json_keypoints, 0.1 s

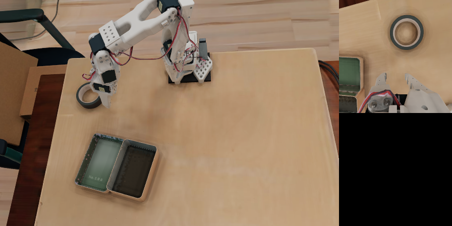R 167 83 57, 13 5 -99, -23 -97 -7, 30. Camera -34 407 637, 11 -43 -89, -99 -1 -12
{"arm": {"points": [151.6, 77.4, 176.1, 172.4, 107.1, 59.0, 161.0, 58.6, 55.3]}}

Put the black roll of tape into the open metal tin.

{"arm": {"points": [182.5, 62.8, 176.0, 198.9, 88.2, 57.3, 186.3, 41.1, 55.5]}}
